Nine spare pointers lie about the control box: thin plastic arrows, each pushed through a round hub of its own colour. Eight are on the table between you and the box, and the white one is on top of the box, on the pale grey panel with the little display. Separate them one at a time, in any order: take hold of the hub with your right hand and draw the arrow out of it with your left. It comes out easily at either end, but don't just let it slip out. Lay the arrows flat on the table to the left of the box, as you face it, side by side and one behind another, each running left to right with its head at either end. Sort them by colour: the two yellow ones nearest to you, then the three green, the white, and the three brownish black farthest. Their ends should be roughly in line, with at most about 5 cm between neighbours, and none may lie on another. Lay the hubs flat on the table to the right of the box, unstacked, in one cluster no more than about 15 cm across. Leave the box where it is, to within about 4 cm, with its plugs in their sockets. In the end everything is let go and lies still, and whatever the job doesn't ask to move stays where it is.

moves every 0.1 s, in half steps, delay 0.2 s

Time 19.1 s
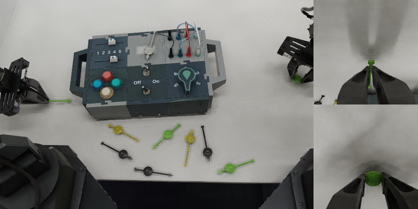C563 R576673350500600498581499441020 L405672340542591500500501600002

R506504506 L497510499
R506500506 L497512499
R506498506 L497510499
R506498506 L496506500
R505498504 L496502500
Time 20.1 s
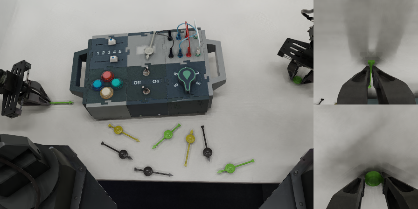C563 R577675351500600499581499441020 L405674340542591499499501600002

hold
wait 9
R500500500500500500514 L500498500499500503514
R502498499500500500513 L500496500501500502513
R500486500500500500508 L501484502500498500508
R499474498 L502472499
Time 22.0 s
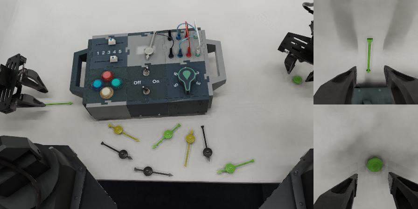C563 R574668350501600502582501442039 L406666340541591500499500600038

R436492443501486497500 L558438480500508500500
R450496455501488497500 L548454483497508499500
R452498454501488497500 L550458482497508499500
R446500448501488497500 L558456480498508501500
R435498441502486496500 L566452478500510500500
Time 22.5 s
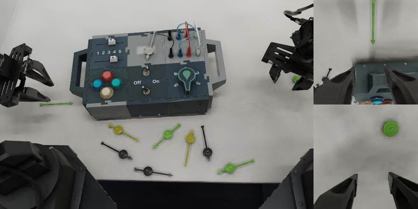C563 R563664341501600504586501448039 L416655338541591498504500600039

R449500453501488497500 L553464480499508498500
R454500453501486497500 L555472479499508498500
R451500448501488497500 L565474476497508499500
R439500441501484497500 L577474473497508499500
R454502450501486497500 L561480478497508499500
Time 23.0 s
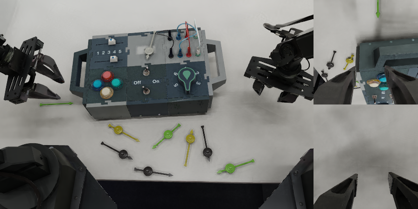C563 R551663332502600507589501455039 L427646334541591496510500600039

R455500455501488497500 L555488479499506498500
R448500452500488496500 L556492476499506498500
R437500444501484495500 L563494477497506499500
R455502455500486496500 L550496482
R452500466501488497500 L535500484497504499500
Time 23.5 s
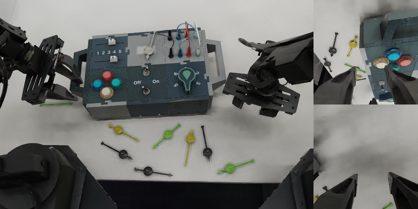C563 R537661323502599510593502463039 L440642331541591494515500599039

R444498472502490496500 L524502486
R428498468504484495500 L523500489500502500500
R445502474501486495500 L519500489
R445504481501488495500 L512502493
R436502486502490496500 L506502494
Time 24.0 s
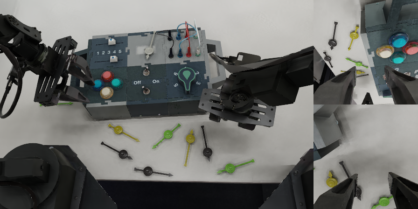C563 R524659315502599513596502472039 L446642329540591494517499598039

R431502485502486496500 L505504492
R445504486501488495500 L505502492
R454510490501492495500 L505502492
R462514495502494496500 L504502495
R466516494501492497500
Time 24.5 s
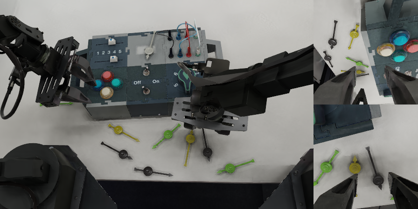C563 R510658313501599515598502480039 L447642328540591494517499598039

R473514493501494497500
R480514493501496497500
R485512495500496496500
R492516495
R498520497500496496500
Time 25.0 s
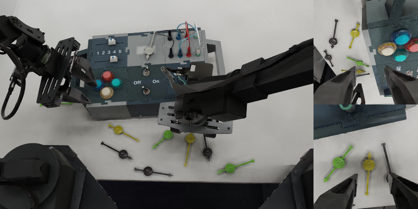C563 R504660312501599516599502483039 L447642328540591493518500598039

R501522497
R499522498
R501522497501498497500
R501516497
R501512497
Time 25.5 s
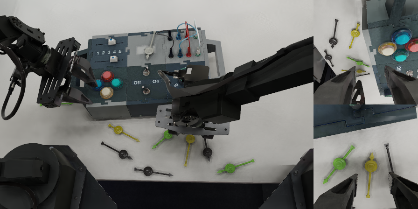C563 R503662312502599517599501485039 L447642328540591493518500598039

R502510496
R501508495
R502508496
R502508496
R501508497
R501504497
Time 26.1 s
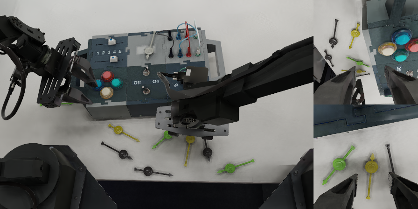C563 R503663312502599517599500485039 L447642328540591493518500598039

hold
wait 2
R501510502
R498520501
R500536500
R500546500
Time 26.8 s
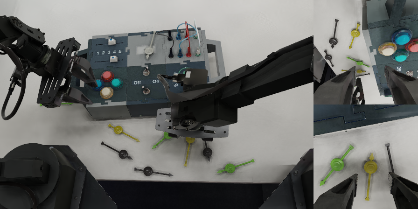C563 R503665311503599517599500486039 L447642328540591493518500598039

R502542499
R504534500
R503524498
R502516499
R504512500
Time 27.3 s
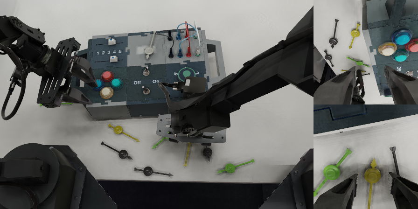C563 R503673311503599517599500486039 L447642328540591493518500598039

R503508501
R504504500500500500495
R504504500500500500495
R502502499500500500494
R503502498500500500494
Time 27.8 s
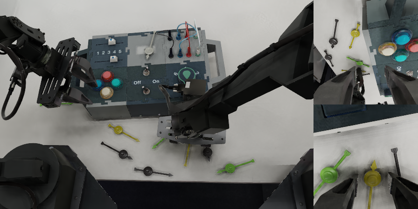C563 R503675311503598517599500486037 L447642328540591493518500598039

R503504498500500500494
R503502498500500500494
R503502498500500500494
R503502498499500498494
R503502498499500498494
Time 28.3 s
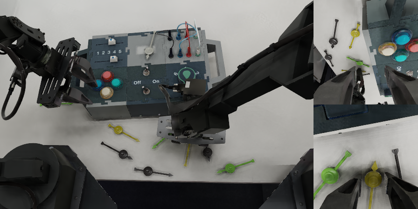C563 R503675312502598518599500486027 L447642328540591493518500598039

R505502497499498498494
R502502496500498500494
R503502498500500500494
R501502497498500501495
R502502496498500501495
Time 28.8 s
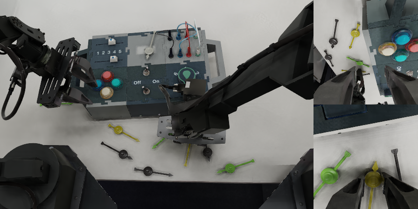C563 R503675312503598518599500486020 L447642328540591493518500598039

R499492498500500500507
R500480500
R498458497496502500500
R495436496492506502500
R497430495484518505500
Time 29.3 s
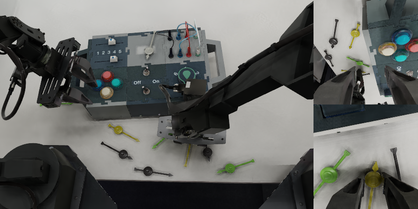C563 R503674311503599517599500486020 L447642328540591493518500598039

R497432495476526507500
R496446498477526509500
R495456499482522508500
R494470501490560506500 L507502496
R495482503496602505500 L516502491499502498500
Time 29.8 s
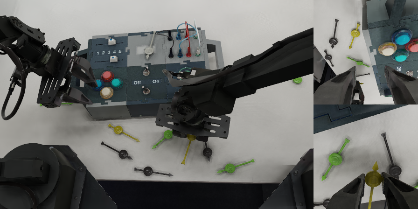C563 R503662309502600503597499475020 L447642328540591493518500598039

R497488506499624503500 L541502478
R499490505501626502500 L561504469498504497500
R497490506501614502500 L573504466499506494500
R499492505501600502500 L576504464500506493500
R500492504500584500500 L570504468501504495500
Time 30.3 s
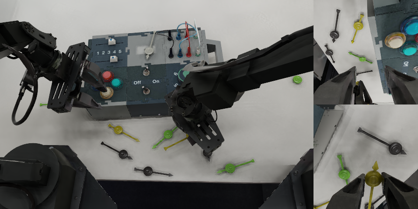C563 R502661308501600500547499412020 L455643324541591491519501598039

R501486502500552500500 L570504466501504495500
R501480502502524499500 L569504467501504495500
R498478501502510499500 L563504470501504495500
R498482501 L543504479
R496476498501508497500 L535506484498502497500
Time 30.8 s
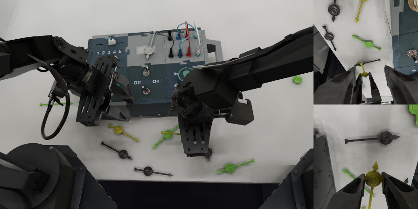C563 R503659308501600500501500400020 L470644317545589490522500598039

R496470498500512496500 L531506486
R497468495500512496500 L530506484
R496470498501510497500 L528504488
R496474498501508497500 L523504491499500498500
R496478498499506498500 L519502493
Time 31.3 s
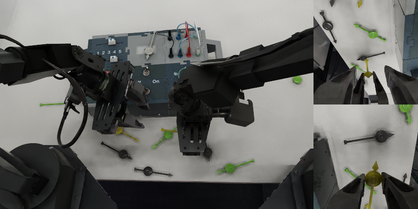C563 R503655308505600499493500400020 L478645313546588489524500597039

R497484499 L513500499
R497482499500504500500 L513500499501502497500
R496480498500506500500 L515500498
R496478498502506499500 L518500499
R496480498499506498500 L516500500
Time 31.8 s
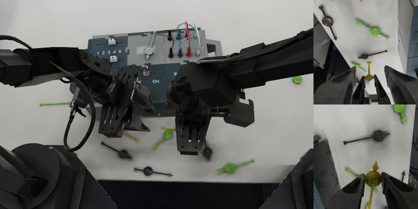C563 R503653307506600499489500401020 L480646312547588488523500597039

R496484500 L512498500
R497488502 L509496504
R497490502 L508494505
R498492501 L508496505
R498492501 L508496505
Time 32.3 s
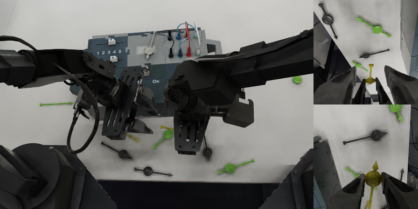C563 R503651307508600499487500401020 L482647311547588488524500597039

R498492501 L508496505
R499494503 L504496502
R498496501 L504498502
hold
hold
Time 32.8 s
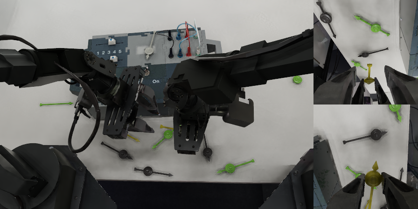C563 R502651307507600498487499401020 L482646311547587488524500597039

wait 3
L506506499499500498495
L513512495500500500495
L530522492500502500494
L545528485500502500494
L543520486500502500494
L534510491500500500494
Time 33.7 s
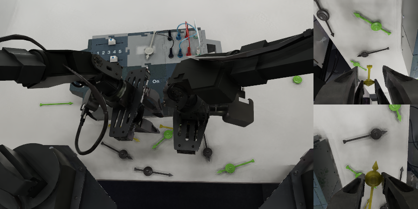C563 R502650307507600499486500401020 L486649310547587488524500597033

L517502497500500500494
L507500500500498500494
L501500502500498500494
L498500501500500500494
L500500500500500500494
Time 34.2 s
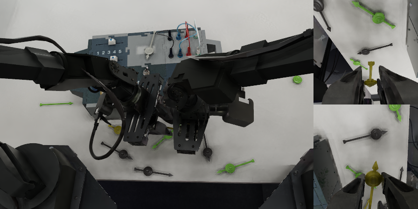C563 R502650307507600499486499401020 L492650309547587488525500597022

L500500500500500500494
L499498503502500499494
L500500500500500500494
L498500501500500500495
L498500501500500500495
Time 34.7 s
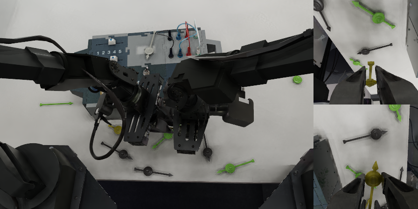C563 R502650307507600499486499401020 L492650309547587488525500597011

L498500501500500500495
hold
hold
hold
hold
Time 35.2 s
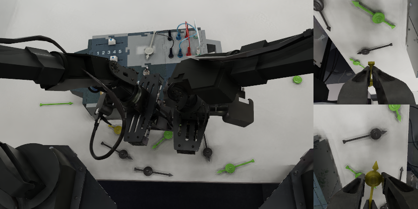C563 R502650307507600498486499401020 L492650309547587488525500597002

L488500503500500500507
L475500505
L458500511
L446502511
L431502513500496500500
L420502514
R508500502 L415502513499492503500
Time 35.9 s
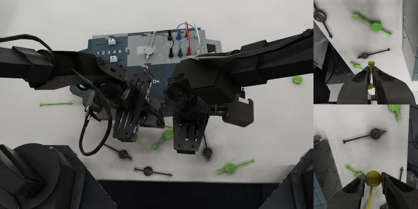C563 R502650307507600498486499401020 L485650311548587488525500597002

R516500504 L412502512499490503500
R522500506 L415502509499492503500
R519502505 L442502504499494503500
R537504508501496497500 L441504502498494501500
R554502512501492497500 L432504503498494501500
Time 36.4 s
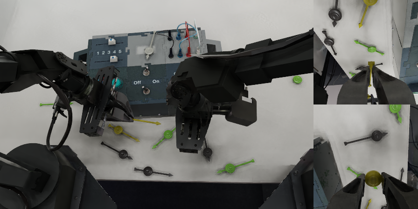C563 R504650307507600498486499401020 L467650316547588492519499598002

R566502517501492497500 L417502509498490501500
R550504514 L441502502497492502500
R557506518500494496500 L443502501497494502500
R569508519500490496500 L434502502499494503500
R582508526499488494500 L419502508499490503500
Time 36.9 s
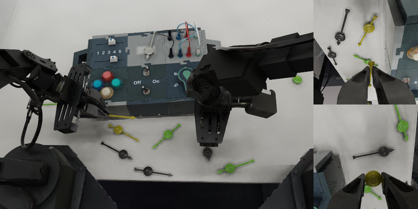C563 R513650310508600499490500401020 L454650318547588494514500599002

R562506519498492497500 L440500508498492501500
R561510524500492496500 L442500508498494501500
R567514530500490496500 L434500511498494501500
R577516540499490494500 L420502514498490501500
R558514528499492494500 L441502509498494501500
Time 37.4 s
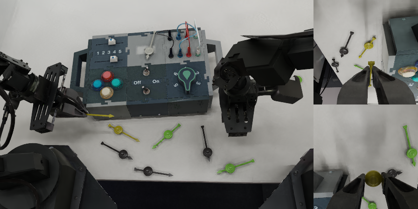C563 R527650316510600500497500400020 L440650320546589496509500600002

R553516531499492494500 L442500508498494501500
R554520540500488496500 L434500511500494500500
R564526550499488494500 L420500514500490500500
R549522536497492495500 L441502509498492501500
R547522537497492495500 L447510508
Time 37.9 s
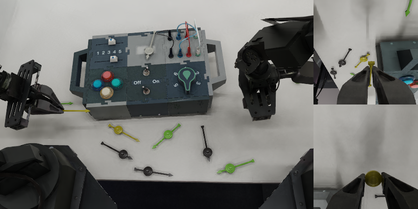C563 R539653325512599502505501400020 L425650323546589499502500600002

R547524549500490496500 L443518510
R556526560500490496500 L431522513500498500500
R542520543500492496500 L450516509
R542520543501492497500 L464532505
R546522550499492498500 L471548506
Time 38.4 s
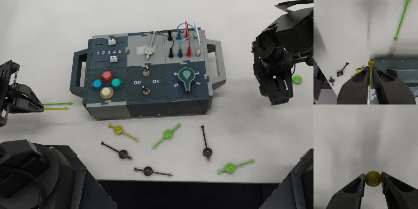C563 R550657335516599502511500401020 L412653325545589500499501600002

R558526559499494498500 L469560507
R544520544 L477544504
R543520545 L488546503
R546526550 L494552501
R550528554 L496558500
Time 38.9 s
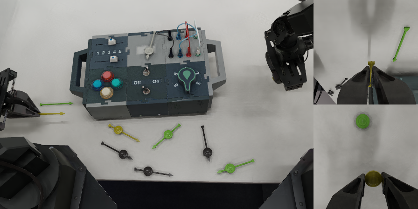C563 R559661345517599502515500401020 L406663326546589499500501600002

R540522541 L497544499
R528526532 L498528501
R521532525 L498516501
R519532521 L498512501
R517528518 L498508501
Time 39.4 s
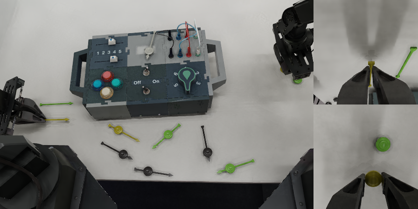C563 R567666354517599502515500401020 L406672326545589499500501600002

R515524514 L499506498
R511518510 L497506499
R509514507 L499506498
R504516502 L500504500
R502516503 L500504500
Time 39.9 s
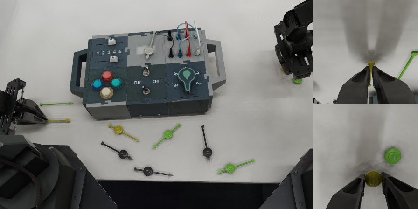C563 R569671357517599502515500401020 L406674326546589499500501600002

R504518502 L499504498
R504516502 L499504498
R504510502
R503506501
R504504502
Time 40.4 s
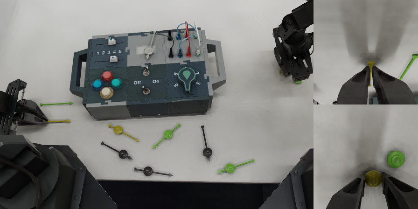C563 R569674357517599502516500401020 L406674326546589499500501600002

R503504501
R503504501
R501502502
R503502501
hold
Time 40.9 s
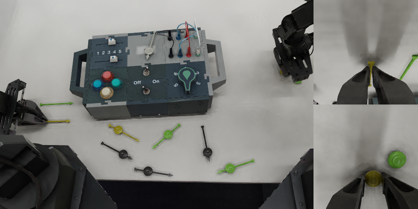C563 R570674357517599502516500401020 L405675326546589499499501600002

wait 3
R502498499500500500514 L500500500500500500514
R501496502500500500513 L502498499500500500513
R500486500500500500508 L500486500500498500508
R500476500 L500474500
R486456488502496499507 L514446501501502502525
R471442475503494501507 L532424500501504502525
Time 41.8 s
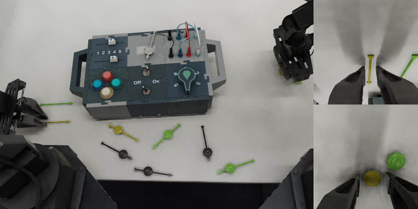C563 R570674357517599502515499401033 L405674326546589500499501600014

R456448456501488502500 L548420499499508503514
R444460445501484502500 L559426498498510501500
R443468438501482502500 L562434498498512501500
R460478456501486502500 L545456497500508500500
R460480456501488502500 L546460496498508501500
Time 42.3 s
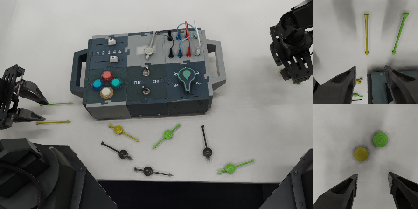C563 R563664351516599504521501402039 L412659327544590499502500600039

R455480448499486503500 L556456497498506501500
R443478438499484503500 L569448499499512503500
R459484454498488501500 L551466496498510501500
R463486452500488500500 L554474496498508501500
R459482445501486502500 L565474496498506501500
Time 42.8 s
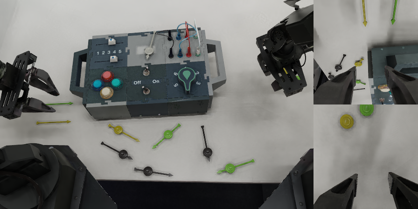C563 R554660341514599507530502405039 L423649328543590497508500600039

R446480436501482502500 L580470497499512503500
R460486452498486501500 L558480496500510500500
R462488451498486501500 L552488497500508500500
R458484444498486501500 L554492496
R447482434498484501500 L568490497498508501500
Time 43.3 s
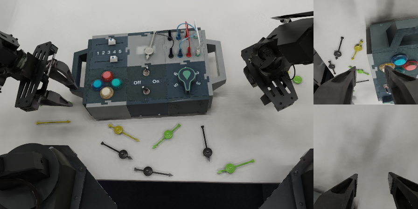C563 R545656332512599509538504408039 L435644328541591495514499599039

R464490451498488501500 L546494496498506501500
R460494459498488501500 L530496499
R448494459498488501500 L520496502500500500500
R432492452500482500500 L523498500
R420496463501480502500 L517498502
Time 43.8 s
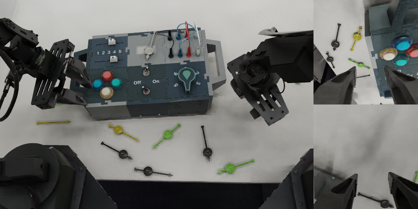C563 R535653322509599510545505411039 L445642327541591493516500599039

R418504474499480503500 L510498501
R416508480498482501500 L506498503
R414512488499484503500 L505498501
R413514491500482500500 L504498502
R414516495501482502500 L504498502
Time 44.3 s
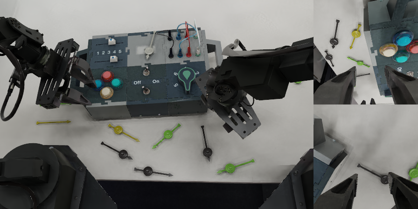C563 R518653316506599512556506418039 L447642327541591493517500599039

R443510494500488500500 L504498502
R443512494498488501500
R435514496499486503500
R430516495499484503500
R443512494501486502500
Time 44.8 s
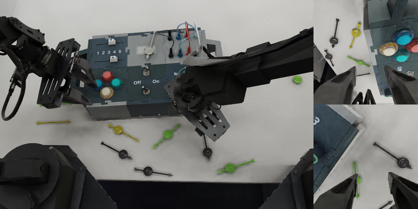C563 R503655316503599512563507423039 L448642327541591493517500599039

R455514494500488500500
R462516495500490500500
R466516494500490500500
R469512495501490502500
R474510495501490502500
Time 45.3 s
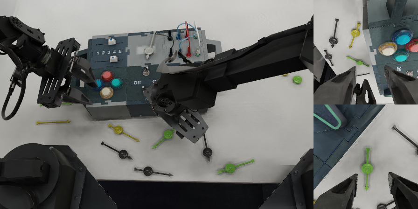C563 R493659315502599512568508427039 L448642328541591493517500599039

R478508494500492500500
R484508493500492500500
R491512493498494501500
R491514493499494503500
R494514494501494502500
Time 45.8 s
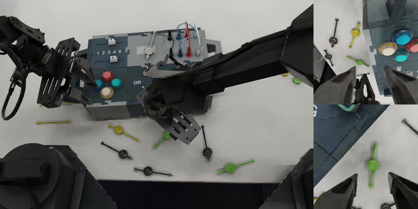C563 R490661315501599512571508430039 L448642328541591493517500599039

R497510495
R499506494
R500504493
R500502493
R500500493
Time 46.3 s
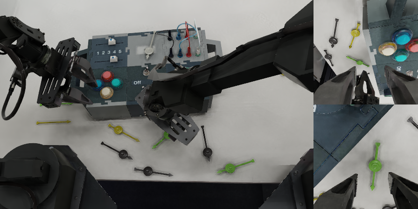C563 R489663316499599513572509431039 L448642328541591493517500599039

R502502492
R500500493
R501502495
hold
hold
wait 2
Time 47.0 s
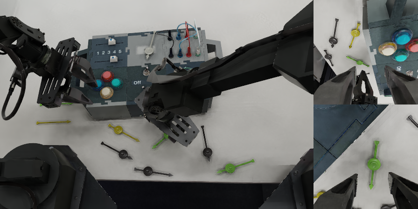C563 R488663315500599513572509432039 L448642328541591493517500599039

R502512499
R502520499
R503536501
R503548501
R504544500
R504536500
R503524501
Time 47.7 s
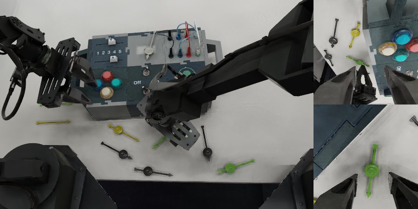C563 R489669314500599513573509433039 L448642328541591493517500599039

R501516502
R501512502
R501510502
R501506502500502500495
R501504502500502500495
